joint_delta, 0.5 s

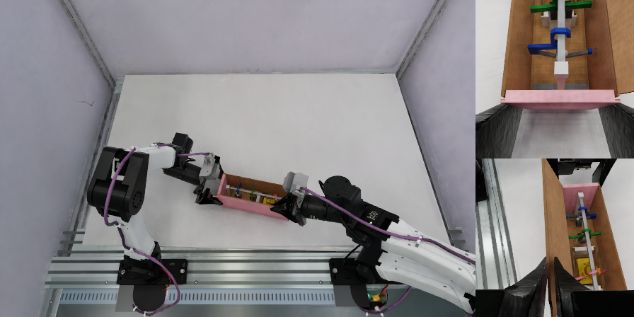R joints 52 42 24 -1 -20 -6, 135 -45 160, 28 91 -31, 96 -29 -1, 6. L joints -13 104 51 -37 66 90, 239 103 36, -21 -90 -39, -97 23 0, 78. Camera -167 21 946, 50 4 -87, 0 -100 -4

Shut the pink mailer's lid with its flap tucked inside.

R374594500555259716497 L501500500499500501490
